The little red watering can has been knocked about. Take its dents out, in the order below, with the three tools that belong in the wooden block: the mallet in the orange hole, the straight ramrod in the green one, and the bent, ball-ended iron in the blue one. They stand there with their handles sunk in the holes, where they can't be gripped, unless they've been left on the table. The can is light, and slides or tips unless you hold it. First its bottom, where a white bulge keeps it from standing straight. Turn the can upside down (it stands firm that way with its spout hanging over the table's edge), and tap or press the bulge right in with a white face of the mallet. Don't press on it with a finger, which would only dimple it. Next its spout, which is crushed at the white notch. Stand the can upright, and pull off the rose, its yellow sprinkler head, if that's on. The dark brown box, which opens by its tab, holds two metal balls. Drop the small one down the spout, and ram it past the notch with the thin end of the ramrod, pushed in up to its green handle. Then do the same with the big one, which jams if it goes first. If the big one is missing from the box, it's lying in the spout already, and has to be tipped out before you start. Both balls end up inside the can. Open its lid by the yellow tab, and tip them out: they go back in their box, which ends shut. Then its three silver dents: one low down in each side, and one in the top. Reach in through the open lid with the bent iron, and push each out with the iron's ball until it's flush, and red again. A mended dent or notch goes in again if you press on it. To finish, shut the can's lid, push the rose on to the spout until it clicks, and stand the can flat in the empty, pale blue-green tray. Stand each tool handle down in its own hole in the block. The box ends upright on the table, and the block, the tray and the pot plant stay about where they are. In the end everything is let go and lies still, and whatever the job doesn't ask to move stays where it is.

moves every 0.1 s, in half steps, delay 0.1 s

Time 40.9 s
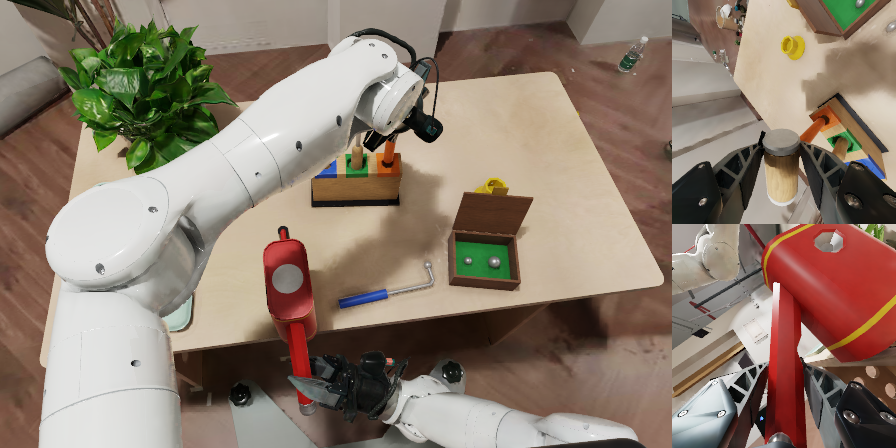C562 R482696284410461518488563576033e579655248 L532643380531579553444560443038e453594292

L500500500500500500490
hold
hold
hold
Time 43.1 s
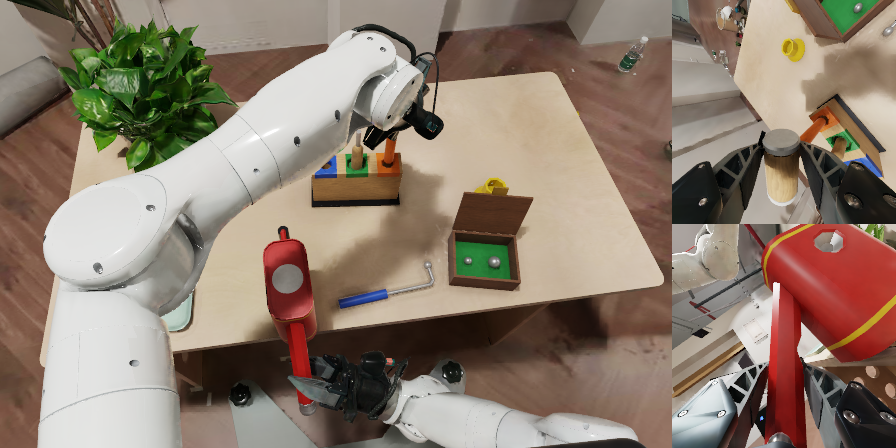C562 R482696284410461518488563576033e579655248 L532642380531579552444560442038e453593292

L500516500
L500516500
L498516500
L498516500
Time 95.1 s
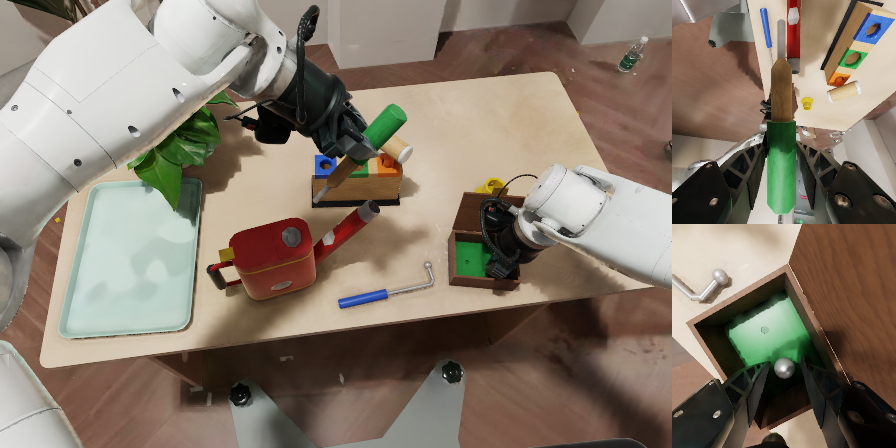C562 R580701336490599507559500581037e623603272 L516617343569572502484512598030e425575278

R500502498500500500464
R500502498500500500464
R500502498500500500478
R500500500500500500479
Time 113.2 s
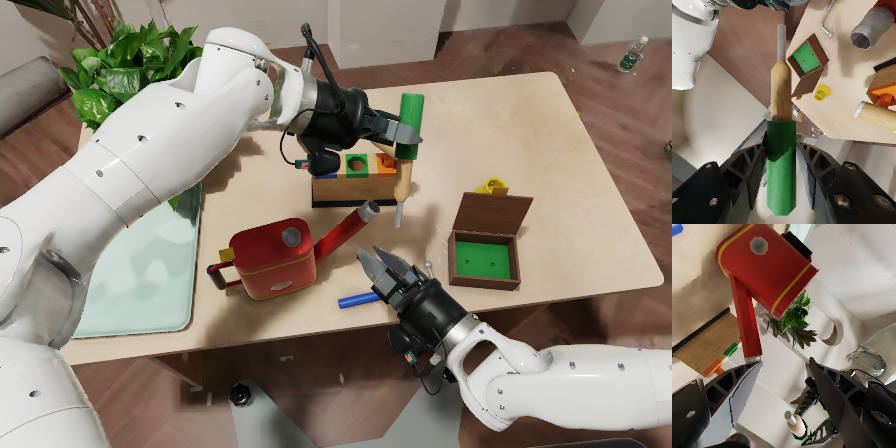C562 R515652321435501576454420461057e625616262 L528622350588546509460565565030e426593279

R525458488517484541500 L428524491471482480490
R520462499517482541500 L426526491471482478490
R514482505511492523500e495522484 L456520495483490487490
Re499514486 L488508497
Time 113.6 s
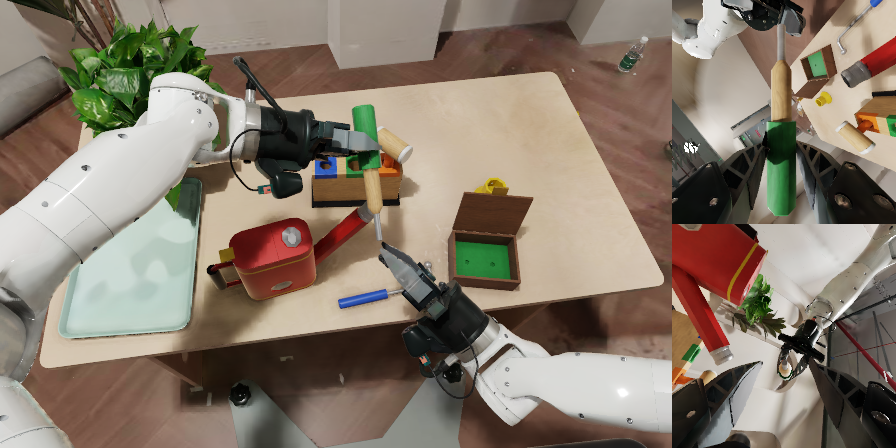C562 R520643318430472566484416448057e626618257 L515626349593535513464581546030e418595271

hold
hold
hold
hold
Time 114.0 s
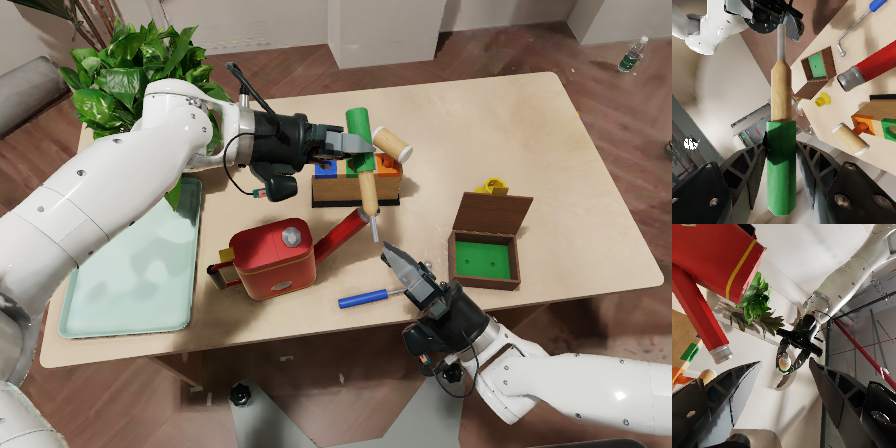C562 R520643318431471566485416448057e626619255 L514626349593534513464582545030e417596271

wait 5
R493492514500496496475
R488486525500492494475
R490480531502494494486
R497488520
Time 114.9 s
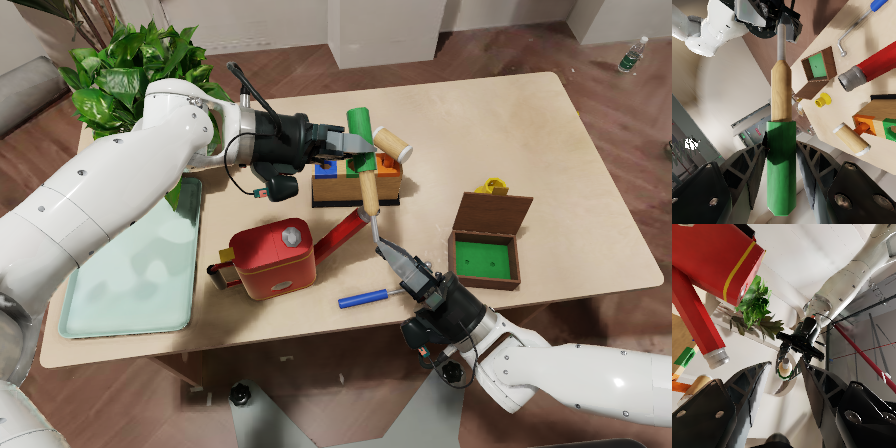C562 R518642321427474563485416448034e626618257 L514626348593534513464582545030e417596271

R495490514
R491494511
R487492511
R487492511
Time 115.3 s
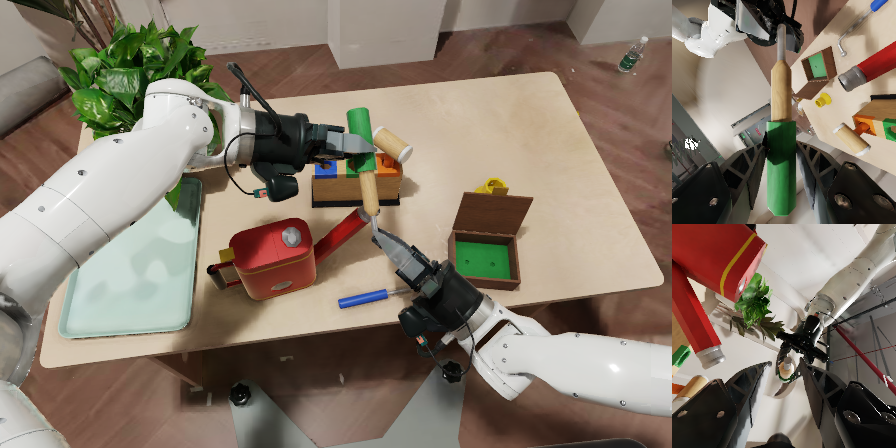C562 R516641324427474563484417447034e625618258 L514626348593534513464582545030e417596271

R489492511
R489494509
R491494509
R496496506
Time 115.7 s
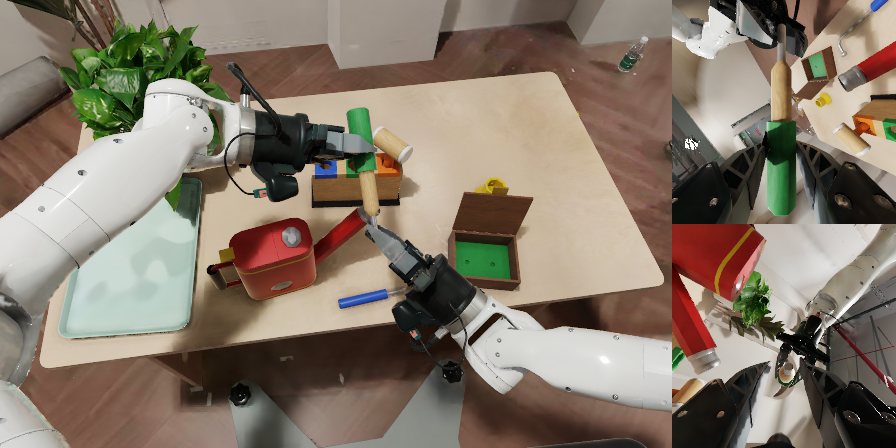C562 R514640326427474563484417447034e624619260 L514626348593534513464582545030e417596271

R500496502
hold
hold
R500498500500498500467
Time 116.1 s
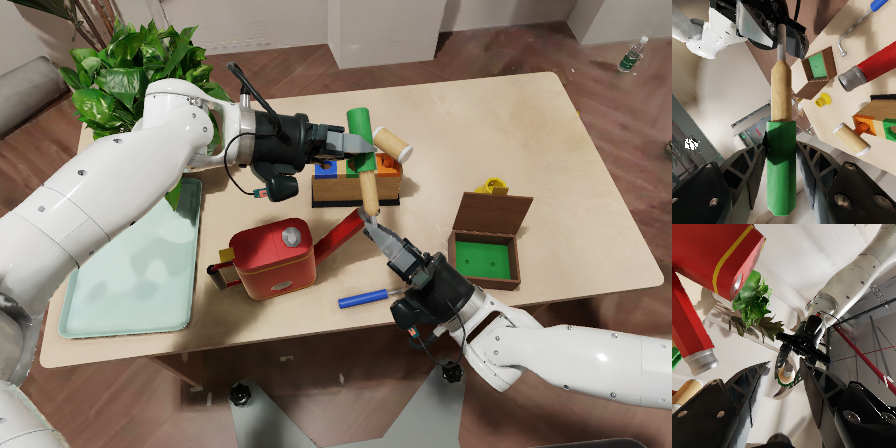C562 R514640326427474563484417447034e624619260 L514626348593534513464582545030e417596271

R500498500500498500467
R502498502502500500481
R502500502500500500493
R502500502500500500493
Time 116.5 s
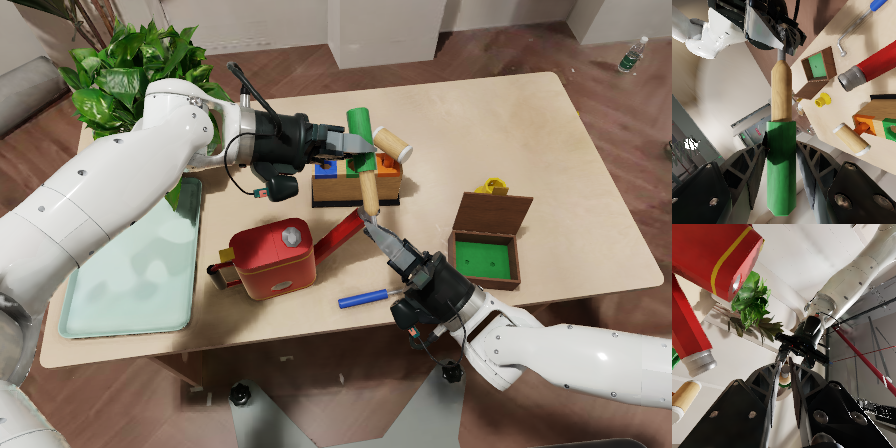C562 R514639326426474562485417447009e624619260 L514626348593534513464582545030e417596271

R502500502500500500493
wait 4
L500502500500500500524
L500500500500500500524
L500502500500500500520
R496498496
R496498496
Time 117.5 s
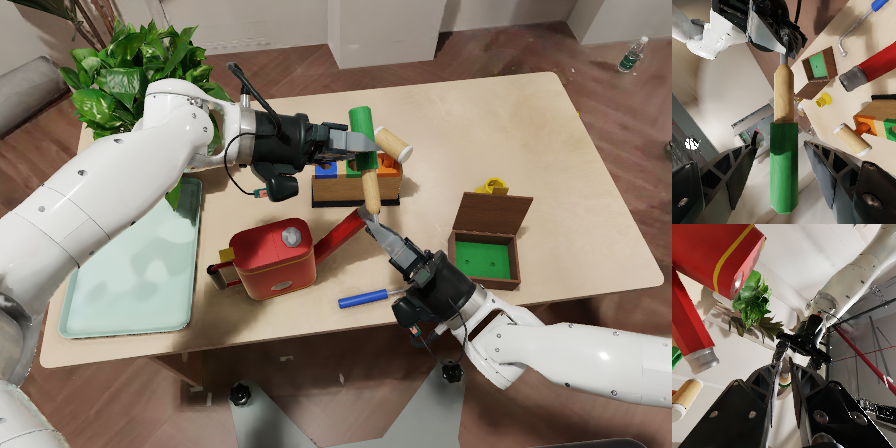C562 R514639327426474563484417447009e624619260 L514626348593533512465582545053e417596271

R496500496
R496500498
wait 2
R496494530476492502493 L450488493494494502500
R494488560454484505493 L399476483488490501500
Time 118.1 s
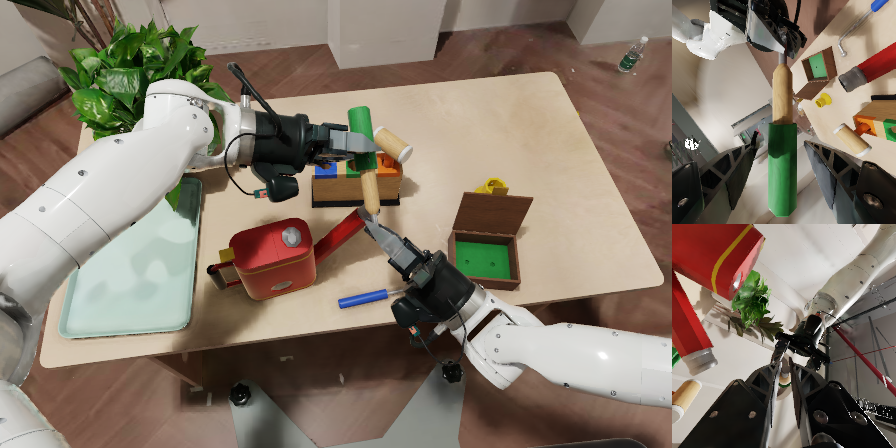C562 R513640327425476562486415450009e624618261 L513626348593534513464582544053e416595269

R501476578450488505492 L399488479472480498500
R499476576450488505492 L431512477458470497500
R495472572447490507492 L448532470452468499500
R499472574448494505492 L448532470452468499500
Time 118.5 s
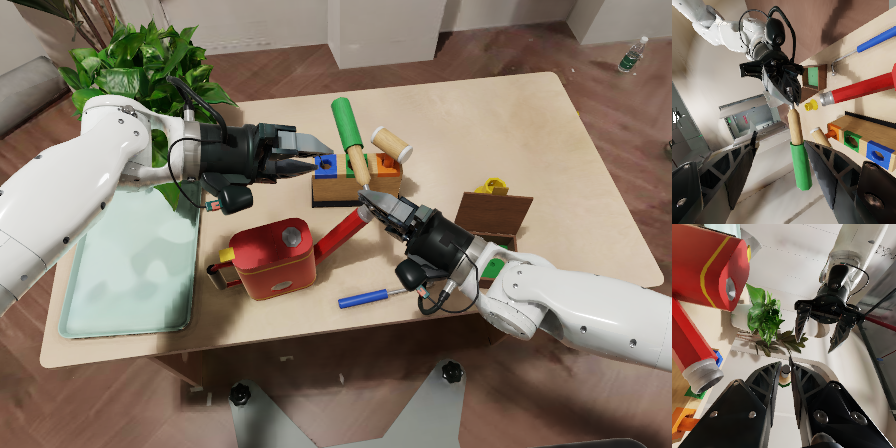C562 R512639340419499559493401488009e625612263 L496627344591537520460590516054e408593258

R497474568450496505492 L450530473454468497500
R496474566450498505492e484496529 L450532475454466495500
R496476564448500503492e478500533 L450532475454464493500
R496476562446502504492 L450532473456464493500
